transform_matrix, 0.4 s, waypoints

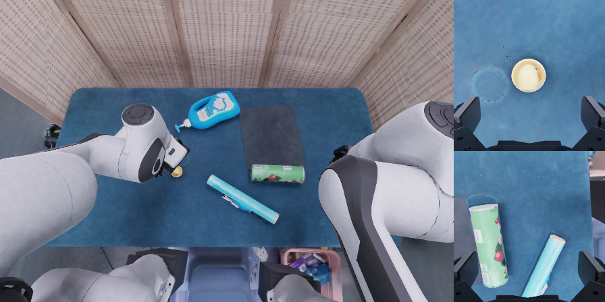R 324 -256 316, -1 1 -100, -100 2 1, 85. L 382 232 124, -3 2 -100, -89 45 3, 85. Camera 161 -2 875, 36 5 -93, 13 -99 0
right matrix: -0.019 -1.000 -0.011 0.324 -1.000 0.019 0.008 -0.256 -0.008 0.011 -1.000 0.316; gripper: 0.085
left matrix: -0.455 -0.890 -0.028 0.382 -0.891 0.455 0.017 0.232 -0.002 0.033 -0.999 0.124; gripper: 0.085

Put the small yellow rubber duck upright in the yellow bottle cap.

done
